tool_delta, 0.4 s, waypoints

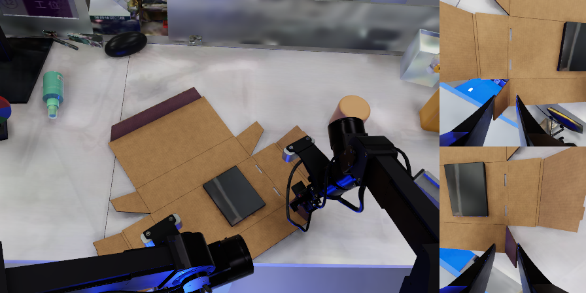R 237 787 353, -23 96 13, 81 12 57, 35. L -3 788 194, -5 96 27, 82 -12 56, 34. Camera 857, 6 86 51, 100 -7 0

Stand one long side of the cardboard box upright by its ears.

R504491506488499499472 L502509506511498504471
